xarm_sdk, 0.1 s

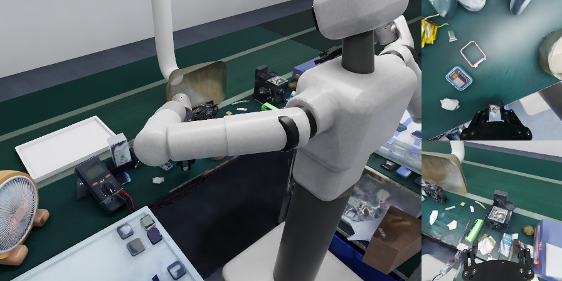R 359 -435 278, 76 30 -58, 37 -93 0, 70. L 393 253 39, 1 0 -100, -48 -88 0, 20. Camera -321 717 847, 60 -49 -63, -63 -77 0
right.set_servo_cartesian([359.4, -435.2, 278.1, 179.9, -54.5, 21.9])
right.set_gripper_position(850)
left.set_servo_cartesian([393.2, 253.1, 38.9, -179.7, -0.7, -28.7])
left.set_gripper_position(240)

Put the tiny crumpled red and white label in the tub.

left.set_servo_cartesian([395.6, 224.6, 48.4, -180.4, -0.7, -40.2])
left.set_gripper_position(82)
